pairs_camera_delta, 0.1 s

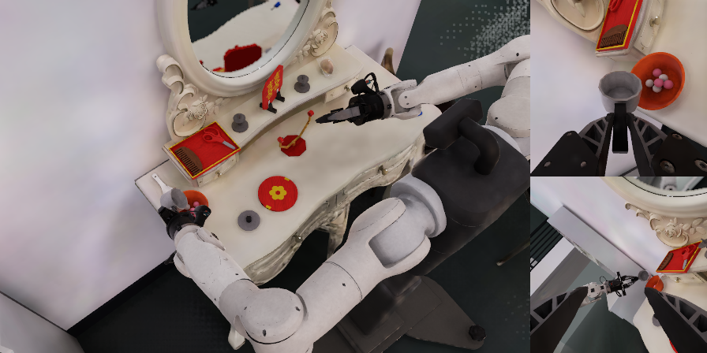R 167 -150 1203, -93 25 -26, -28 -3 96, 74. L -252 104 1220, -39 -27 88, 61 63 47, 16. Camera 1357, 0 -52 -85

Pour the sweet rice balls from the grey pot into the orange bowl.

R: position x=+0 y=+0 z=+0 grip=+1 | L: position x=-4 y=+0 z=-3 rotation rx=+2.5 ry=+6.2 rz=-6.2 grip=-16
